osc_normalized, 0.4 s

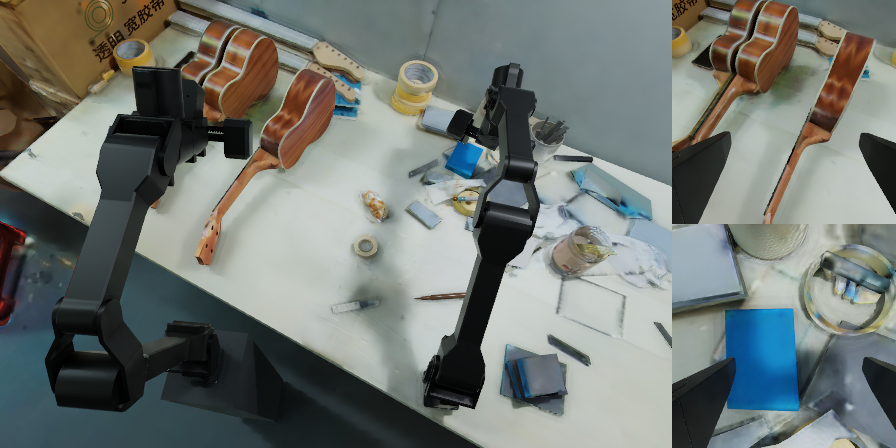R 548 -332 74, 33 -17 -93, -44 -90 1, 85. L 352 238 289, 77 2 -63, 2 -100 -1, 86. Camera -102 -23 828, 47 3 -88, 10 -99 2

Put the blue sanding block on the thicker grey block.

[0.077, 0.132, -0.077, -0.001, 0.008, 0.041, -1.00, 0.000, 0.000, 0.000, 0.000, 0.000, 0.000, -1.00]
